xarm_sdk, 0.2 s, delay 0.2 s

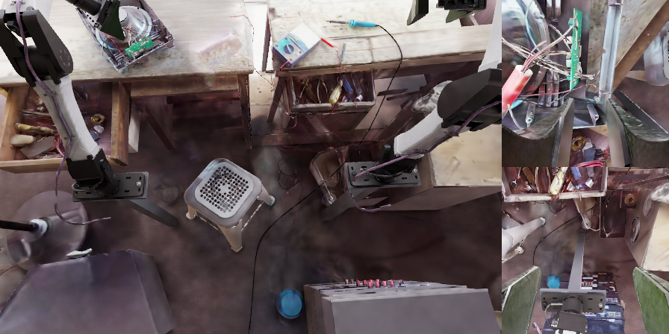R 281 -441 310, 47 2 -88, 3 -100 -1, 87. L 454 370 131, 17 -52 -84, -77 -60 22, 29. Camera -248 -8 826, 33 -1 -94, -5 -100 -1
right.set_servo_cartesian([281.2, -440.9, 310.3, -179.2, -27.8, 1.1])
right.set_gripper_position(850)
left.set_servo_cartesian([454.0, 370.2, 131.4, 165.4, -30.1, -44.8])
left.set_gripper_position(285)

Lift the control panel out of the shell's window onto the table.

right.set_servo_cartesian([281.1, -440.8, 310.3, -179.2, -27.8, 1.1])
left.set_servo_cartesian([474.1, 364.7, 123.0, 161.9, -36.8, -42.4])
left.set_gripper_position(289)
